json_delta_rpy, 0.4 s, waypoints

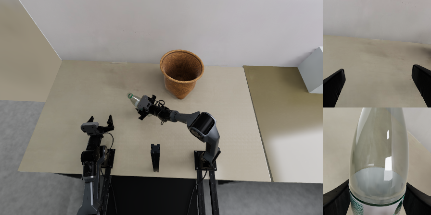R 300 98 133, 52 66 -54, 85 -47 24, 64. L 175 297 192, 98 3 -20, 6 -99 15, 100. Camera -197 -28 1050, 47 0 -89, 3 -100 2

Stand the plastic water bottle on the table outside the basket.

{"right": {"position": {"x": -12.7, "y": 88.2, "z": 14.4}, "rotation": {"roll": 29.7, "pitch": -3.8, "yaw": 1.6}, "grip": 0.58}}
